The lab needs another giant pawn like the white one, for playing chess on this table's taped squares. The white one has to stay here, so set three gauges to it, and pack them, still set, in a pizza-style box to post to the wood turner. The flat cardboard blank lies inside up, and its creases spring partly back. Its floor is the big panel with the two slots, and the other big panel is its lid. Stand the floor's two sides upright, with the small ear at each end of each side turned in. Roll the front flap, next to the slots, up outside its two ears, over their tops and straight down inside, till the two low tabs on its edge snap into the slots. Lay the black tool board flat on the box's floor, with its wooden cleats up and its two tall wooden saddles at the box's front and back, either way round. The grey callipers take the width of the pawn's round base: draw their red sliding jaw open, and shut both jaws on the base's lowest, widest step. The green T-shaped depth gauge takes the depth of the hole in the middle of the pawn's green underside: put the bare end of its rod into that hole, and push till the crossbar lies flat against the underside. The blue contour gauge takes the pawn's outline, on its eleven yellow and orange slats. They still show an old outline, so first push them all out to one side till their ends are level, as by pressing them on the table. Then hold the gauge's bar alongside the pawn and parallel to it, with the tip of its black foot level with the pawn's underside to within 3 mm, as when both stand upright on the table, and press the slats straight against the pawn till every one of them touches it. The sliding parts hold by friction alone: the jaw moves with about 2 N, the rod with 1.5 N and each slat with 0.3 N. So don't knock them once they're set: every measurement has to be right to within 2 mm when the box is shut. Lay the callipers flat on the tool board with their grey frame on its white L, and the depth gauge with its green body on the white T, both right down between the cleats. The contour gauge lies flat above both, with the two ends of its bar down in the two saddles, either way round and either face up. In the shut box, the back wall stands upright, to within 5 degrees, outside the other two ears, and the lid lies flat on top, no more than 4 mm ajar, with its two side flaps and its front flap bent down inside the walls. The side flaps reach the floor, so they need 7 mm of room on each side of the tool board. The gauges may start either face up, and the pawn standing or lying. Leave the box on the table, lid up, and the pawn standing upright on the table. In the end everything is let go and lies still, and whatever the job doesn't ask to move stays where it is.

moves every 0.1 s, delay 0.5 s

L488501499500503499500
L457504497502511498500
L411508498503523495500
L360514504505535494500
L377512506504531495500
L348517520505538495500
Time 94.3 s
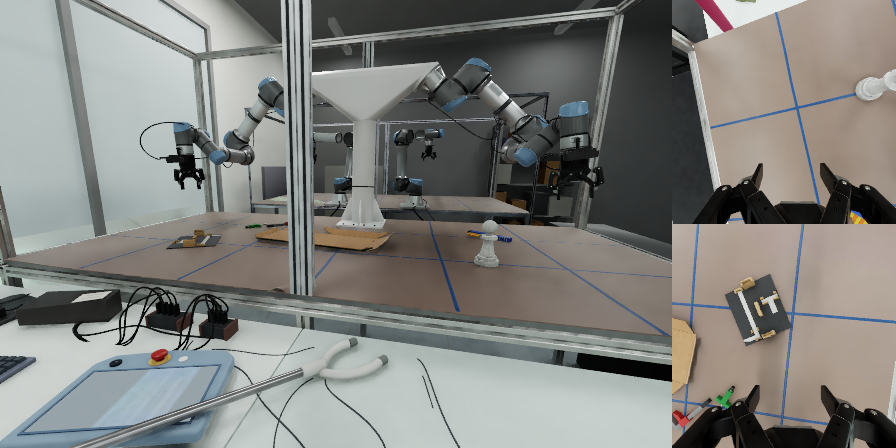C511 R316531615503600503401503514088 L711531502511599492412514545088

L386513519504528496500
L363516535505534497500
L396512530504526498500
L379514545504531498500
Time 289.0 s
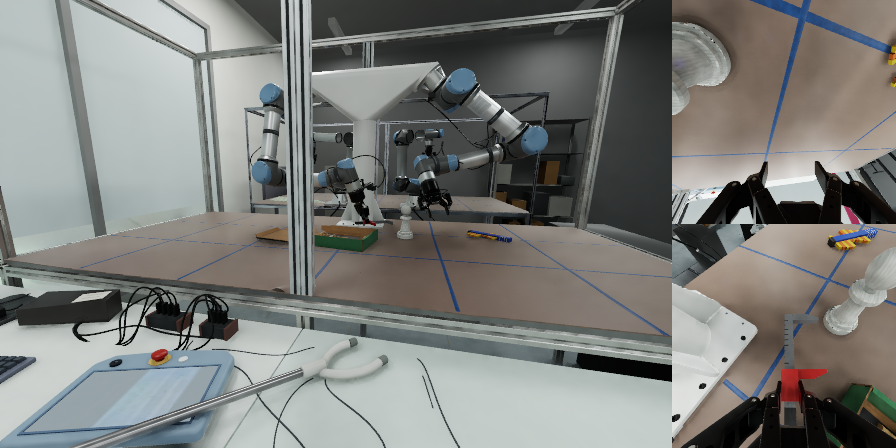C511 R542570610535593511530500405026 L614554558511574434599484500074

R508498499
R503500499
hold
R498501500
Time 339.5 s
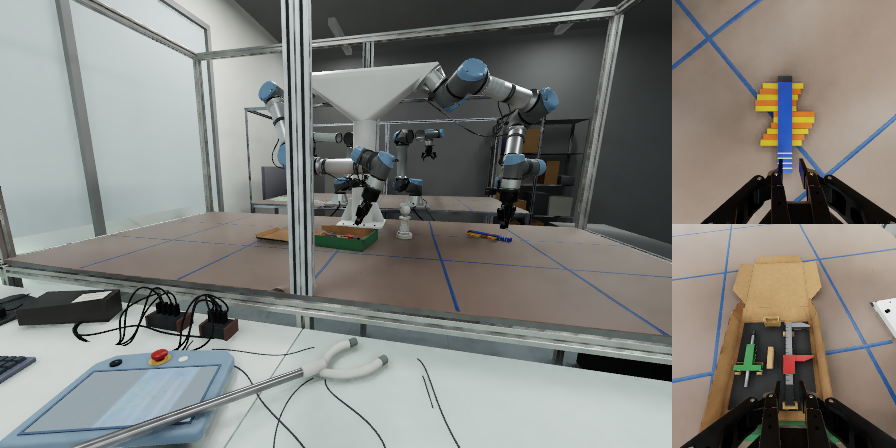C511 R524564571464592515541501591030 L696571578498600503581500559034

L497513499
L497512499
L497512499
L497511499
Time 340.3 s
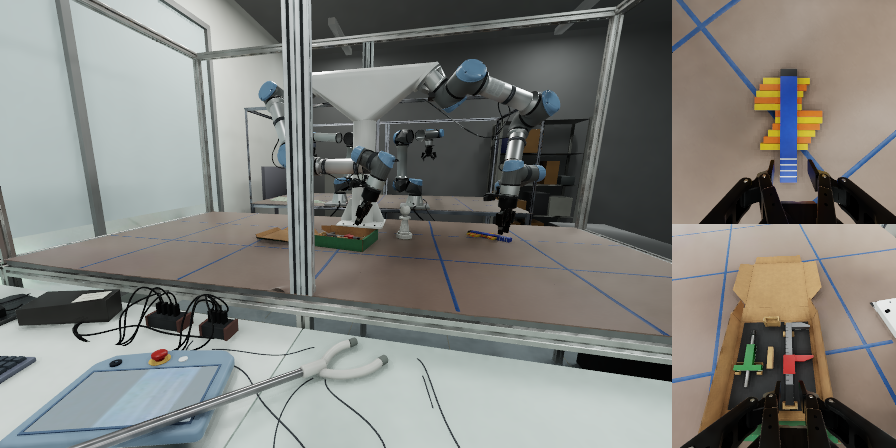C511 R524564571464592515541501591030 L696578577499600503581499559055

L497507500
L497506500
L498506500
L498505500
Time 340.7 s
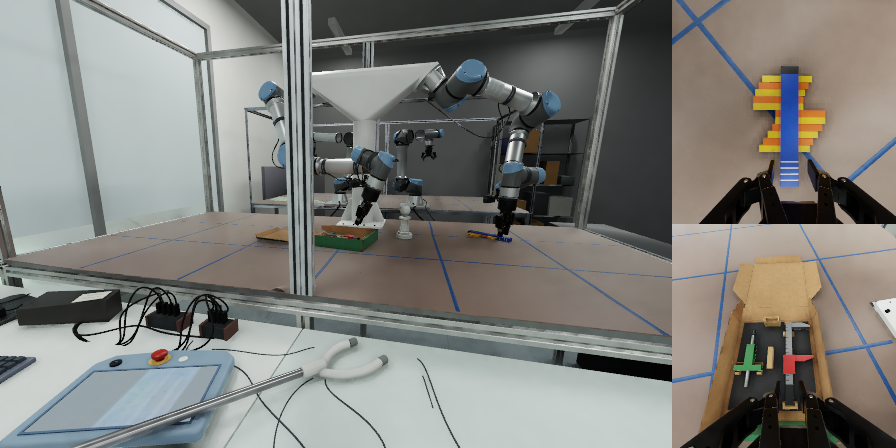C511 R524564571464592515541501591030 L695580577499600503581499559055

L498504499
L498504499
L497504499
L497505500
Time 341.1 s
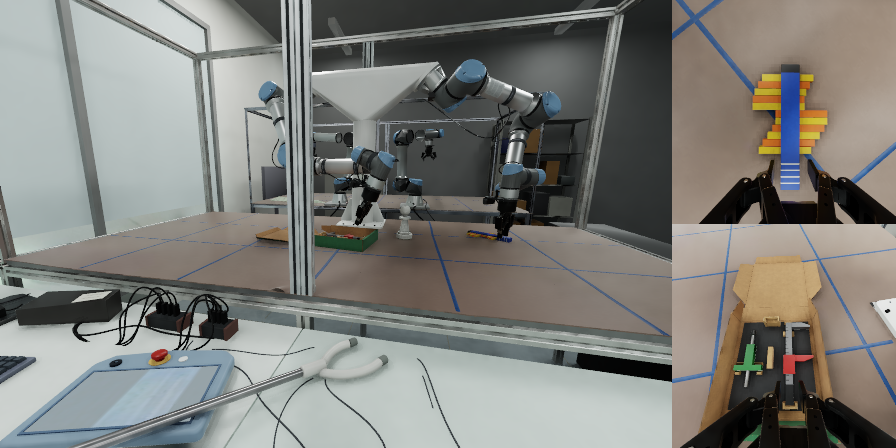C511 R524564571464592515541501591030 L695581577499600503581499559055

L497505500
L498505500
L498505500
L498505500
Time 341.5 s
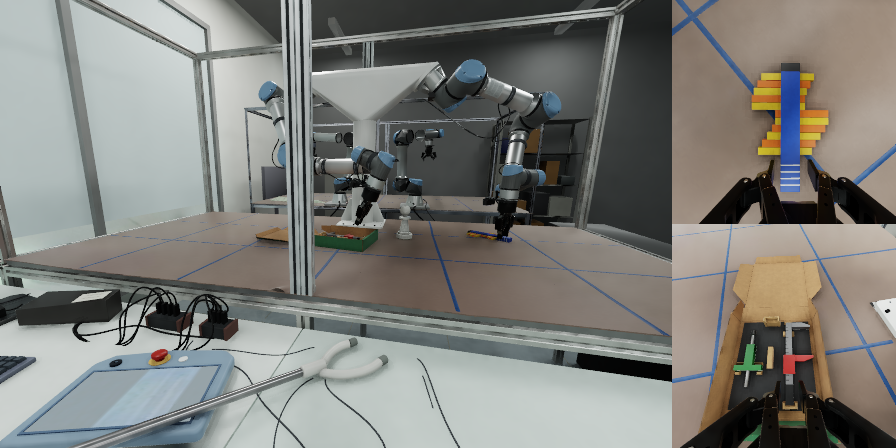C511 R524564571464592515541501591030 L695582577499600503581499559055

L498504500
L498503499
L498502499
L497501499
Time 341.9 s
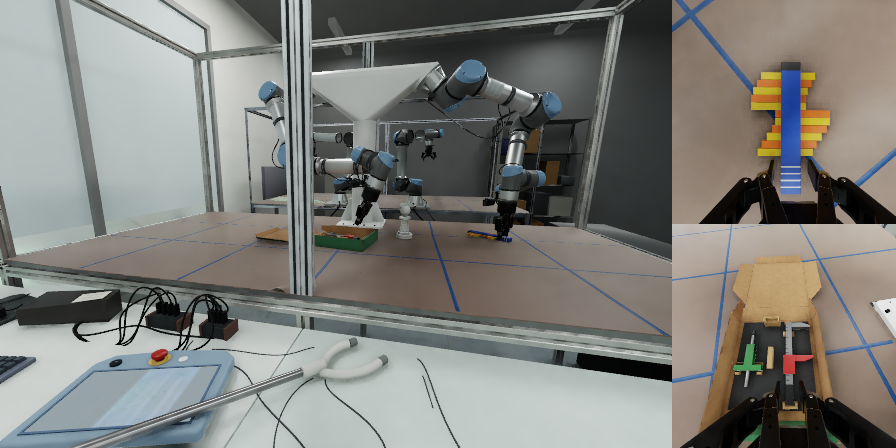C511 R524564571464592515541501591030 L695583577499600503581499559055

L498501500
L498501500
hold
hold
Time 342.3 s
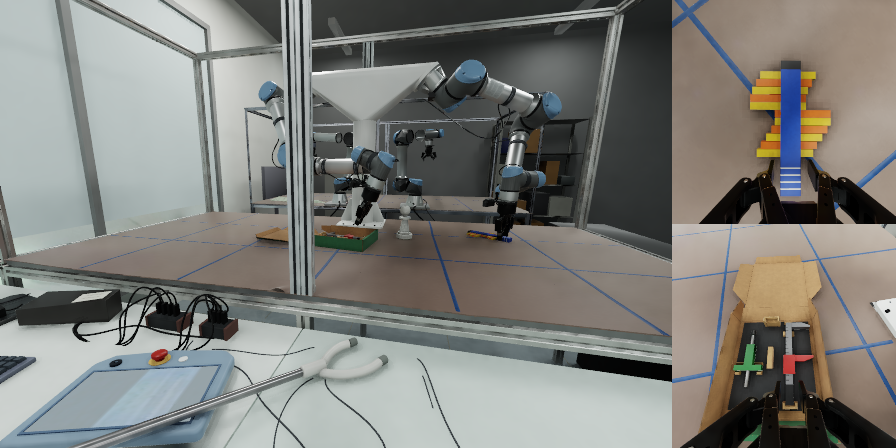C511 R524564571464592515541501591030 L695584577499600503581499559055

hold
hold
hold
L501499500500500500460
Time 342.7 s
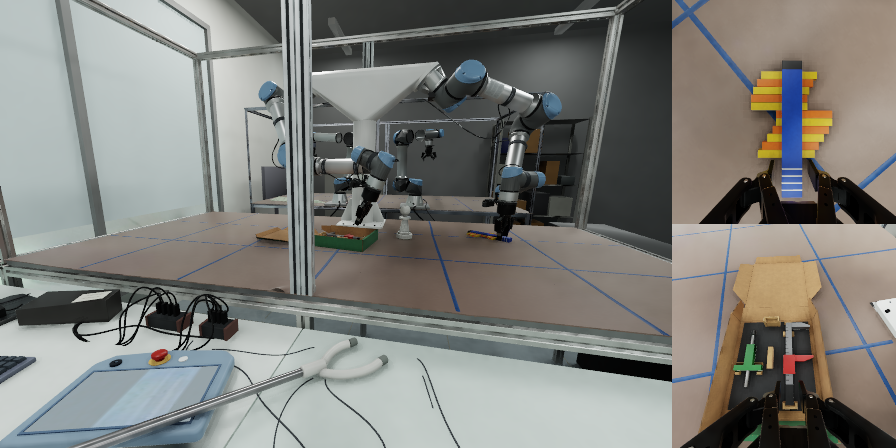C511 R524564571464592515541501591030 L695584577498600503581500559055

L501499500500500500460
L501499500500500500460
hold
L500500500500500500460
L500500500500500500469
L500500500500500500469
L500500500500500500469
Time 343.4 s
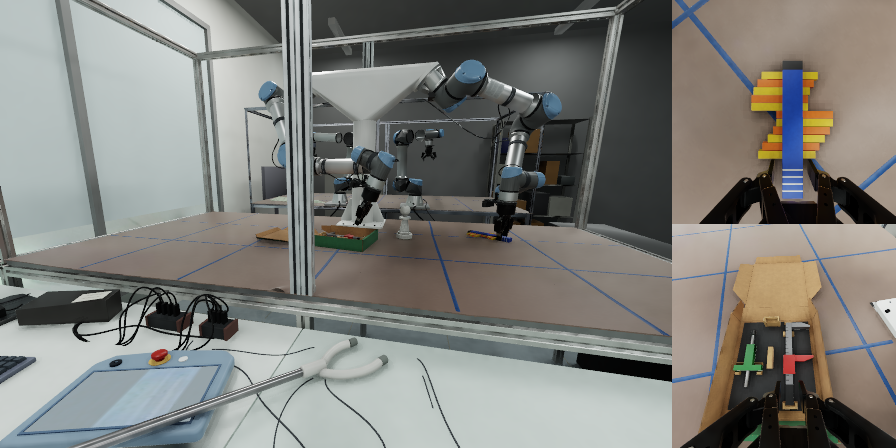C511 R524564571464592515541501591030 L694584577498600503581500559047

hold
hold
hold
hold
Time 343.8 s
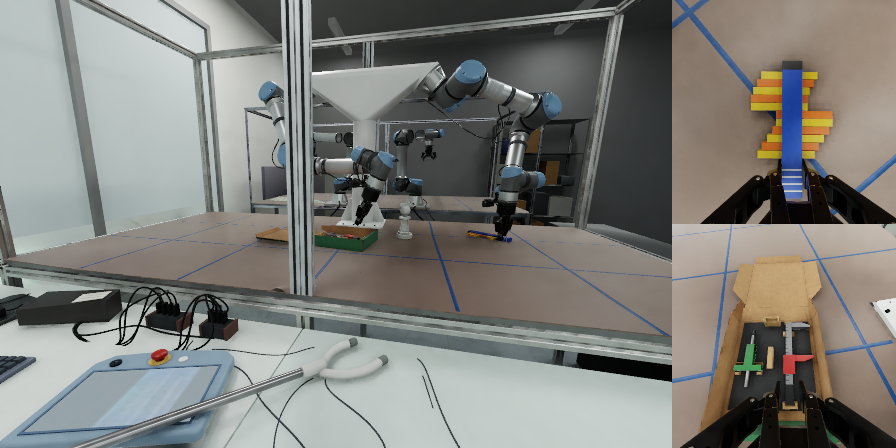C511 R524564571464592515541501591030 L694584577498600503581500559031

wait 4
L500494500
L500488500
L500476500
L501466500
L501459500
L501454501
L501464501
L500475501
L500486500
L500493500
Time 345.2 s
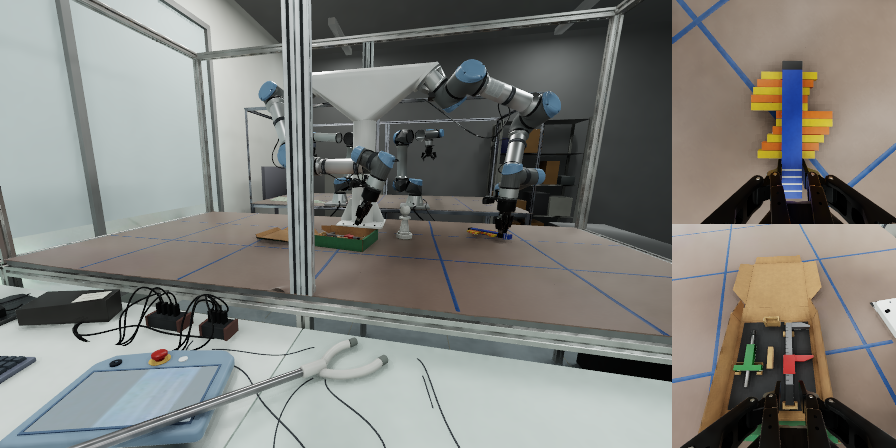C511 R524564571464592515541501591030 L694579577498600503581500559031

L500497500
hold
L501502500
L501503500
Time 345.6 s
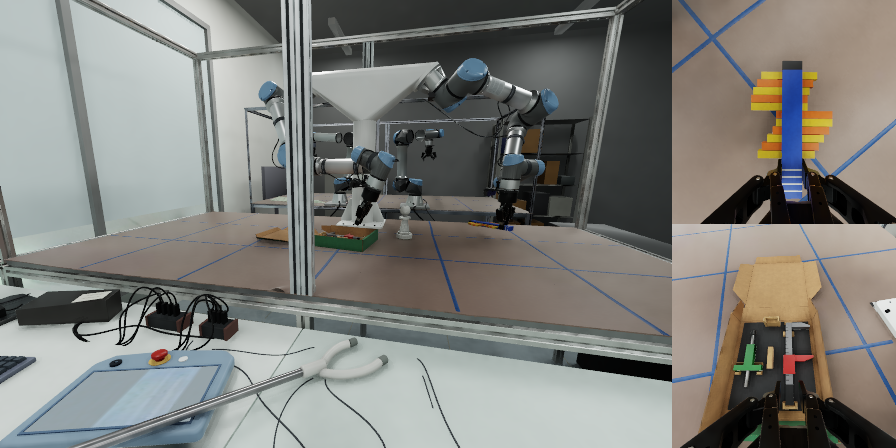C511 R524564571464592515541501591030 L694571577498600503581500559031

L501503500
L500503500
L499502500
L498501499
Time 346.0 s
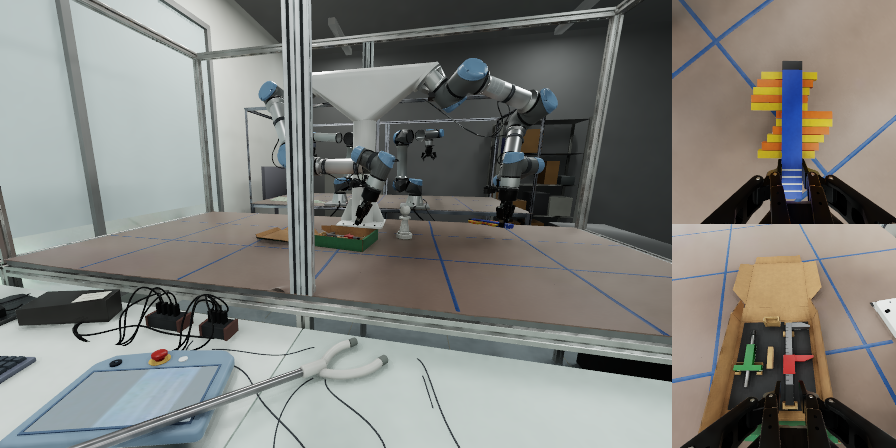C511 R524564571464592515541501591030 L694569577498600503581500559031

hold
hold
hold
hold
hold
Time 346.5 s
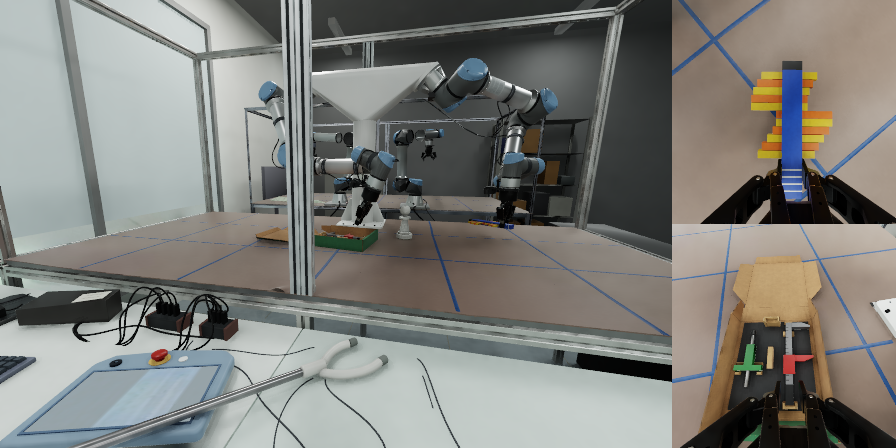C511 R524564571464592515541501591030 L695569577499600503581500559031

L497498498498501501490
L488495492493504505490
L476488485486507510490
L464480480481509515490
L456471477477510520490
L453466478478508521490
L460469483482506519490
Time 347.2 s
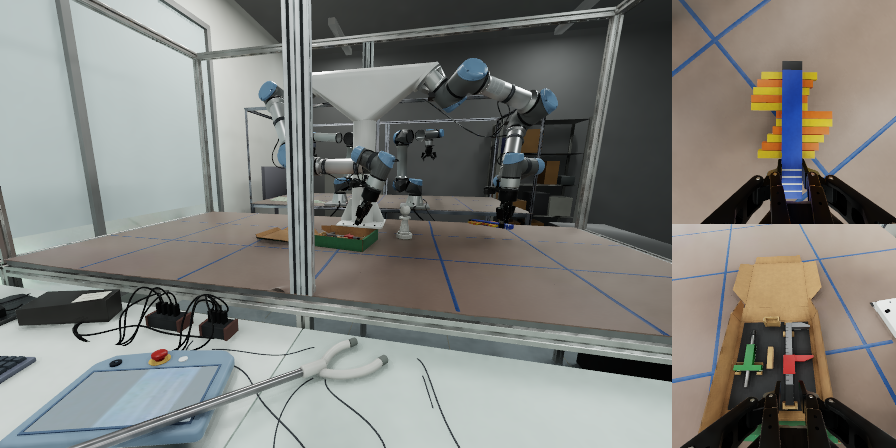C511 R524564571464592515541501591030 L694569577498600502581500558031

L472476489487504514490
L483485494492502509490
L492492498496501505490
L497496500
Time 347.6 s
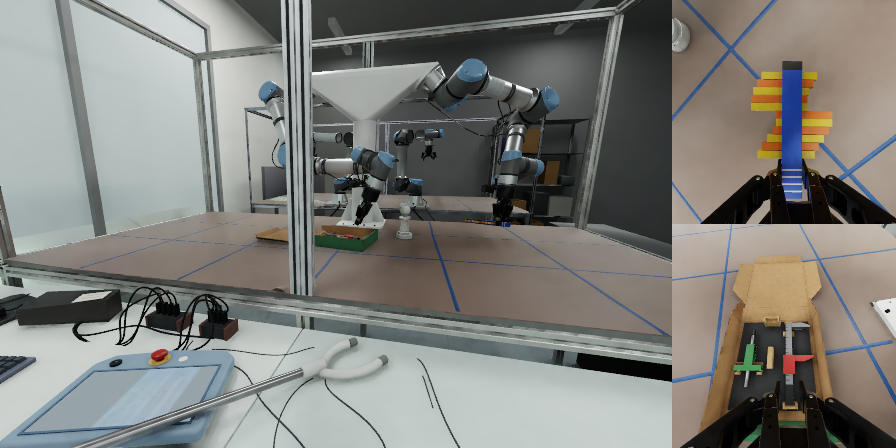C511 R524564571464592515541501591030 L687565572487599488584517551031

hold
hold
L502500501
hold
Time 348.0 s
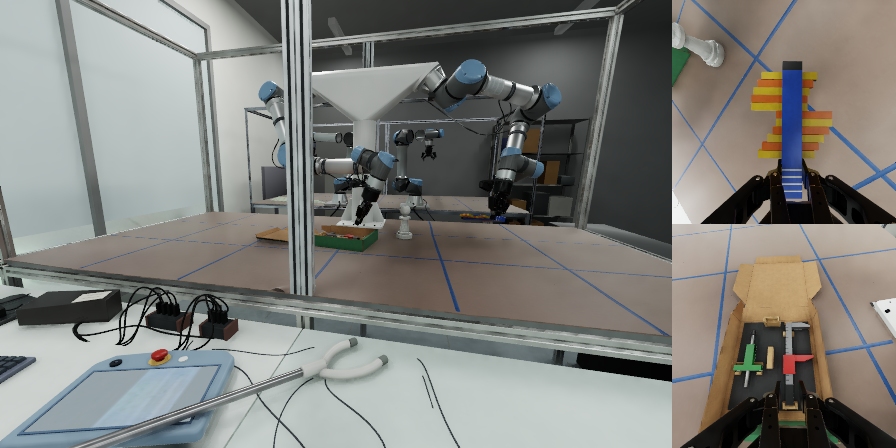C511 R524564571464592515541501591030 L678559568474594477583534545031

hold
L499503499499500501490
L492511496497501504490
L482521493493501509490
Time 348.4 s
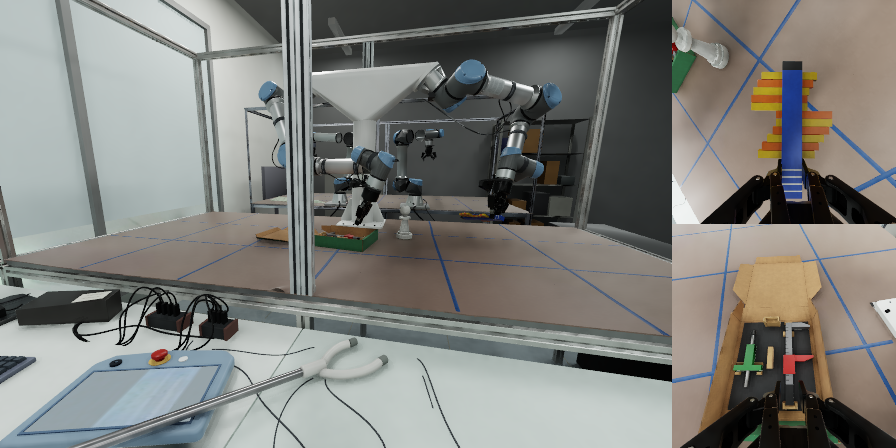C511 R524564571464592515541501591030 L678558568472593476582536544031

L471530492491501516490
L462535494490499523490
L458535500491497528490
L459530505493495531490
